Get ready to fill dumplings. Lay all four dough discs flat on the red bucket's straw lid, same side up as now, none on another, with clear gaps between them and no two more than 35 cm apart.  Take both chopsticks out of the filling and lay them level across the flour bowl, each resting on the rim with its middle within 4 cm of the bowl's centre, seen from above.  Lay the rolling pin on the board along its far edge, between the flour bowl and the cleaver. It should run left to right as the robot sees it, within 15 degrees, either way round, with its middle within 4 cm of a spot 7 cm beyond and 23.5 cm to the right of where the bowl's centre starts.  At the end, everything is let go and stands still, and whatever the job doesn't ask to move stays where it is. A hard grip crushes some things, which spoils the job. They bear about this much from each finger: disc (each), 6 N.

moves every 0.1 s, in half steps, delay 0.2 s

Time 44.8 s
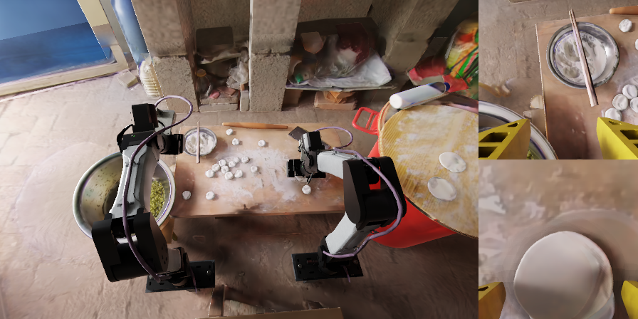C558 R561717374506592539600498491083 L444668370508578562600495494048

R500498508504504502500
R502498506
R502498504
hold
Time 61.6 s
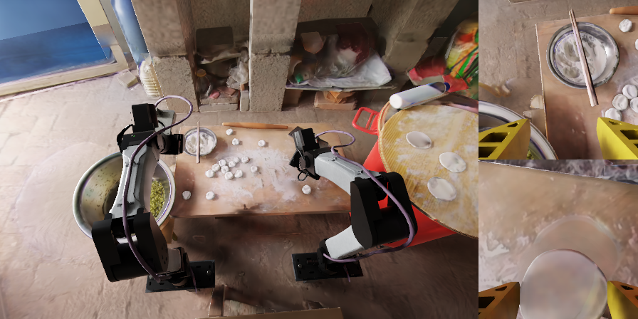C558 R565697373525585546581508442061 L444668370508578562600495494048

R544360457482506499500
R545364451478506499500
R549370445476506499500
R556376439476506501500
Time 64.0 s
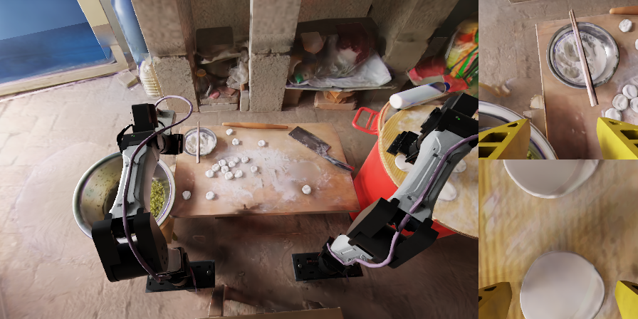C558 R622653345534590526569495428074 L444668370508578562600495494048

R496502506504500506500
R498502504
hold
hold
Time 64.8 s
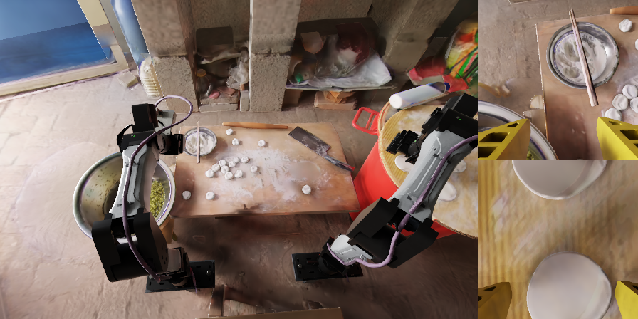C558 R622653346531591529570499429074 L444668370508578562600495494048

R498464496509510489500
R500442496513520483500
R502412498521534475500
R506390500526544468500
R508390496526546468500
R511400489522548471500
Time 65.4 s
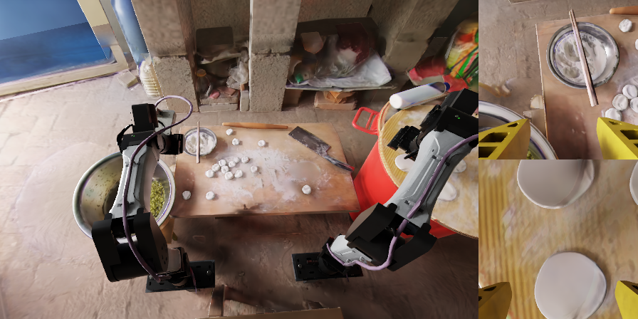C558 R621644347541585532563500422074 L444668370508578562600495494048

R513424485517542477500
R513442483511536481500
R511466481505526488500
R509480485499518490500
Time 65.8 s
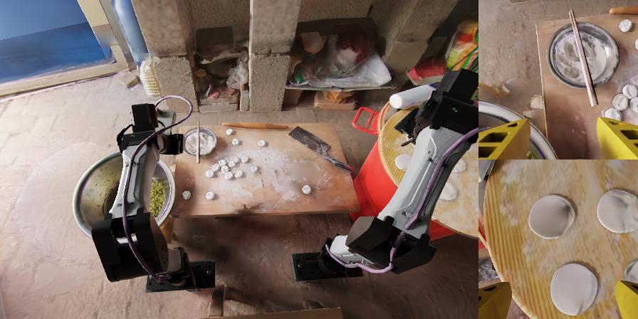C558 R622631347556576533548503412074 L444668370508578562600495494048

R507490488498512494500
R506490492498508494500
R504490492500506494500
R504488494500506494500
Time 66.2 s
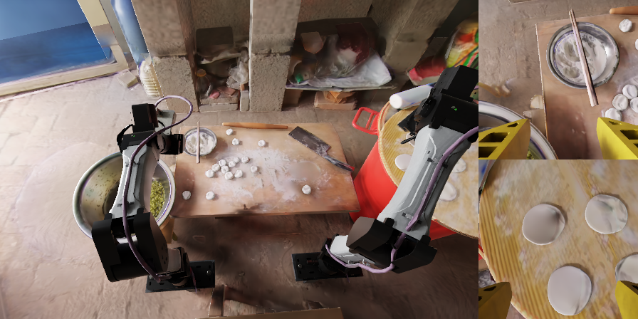C558 R623630346559575530543503410074 L444668370508578562600495494048

R502490494500504496500
R502492496
R502498498
hold
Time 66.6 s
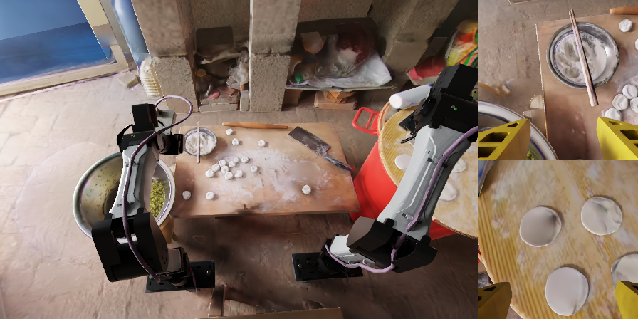C558 R623628345561573529541502409074 L444668370508578562600495494048

hold
hold
hold
hold
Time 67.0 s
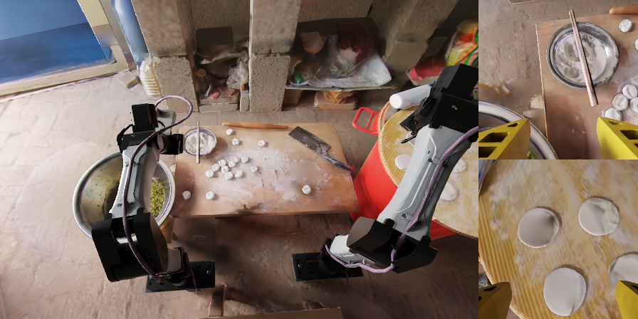C558 R623628345561573529541502409074 L444668370508578562600495494048

hold
hold
hold
hold
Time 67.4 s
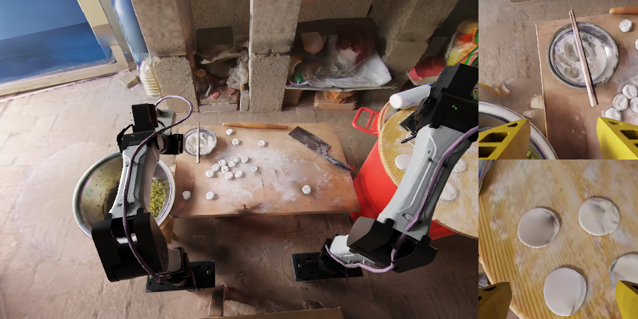C558 R623628345561574529541501409074 L444668370508578562600495494048

hold
hold
hold
hold
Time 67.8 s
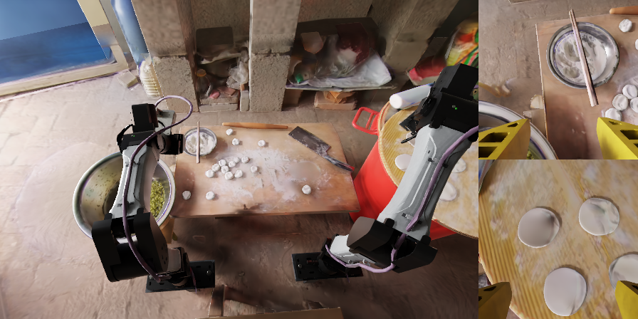C558 R623628345561574529541501409074 L444668370508578562600495494048

hold
hold
hold
hold
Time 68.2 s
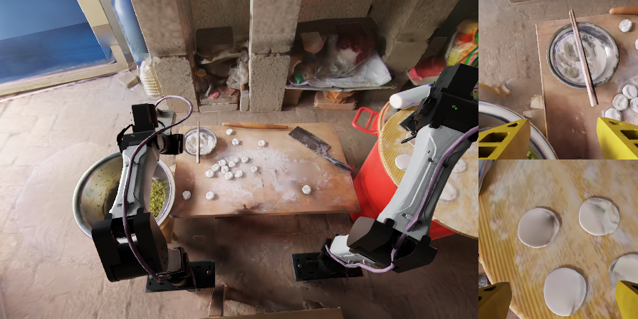C558 R623628345561574529541501409074 L444668370508578562600495494048

done
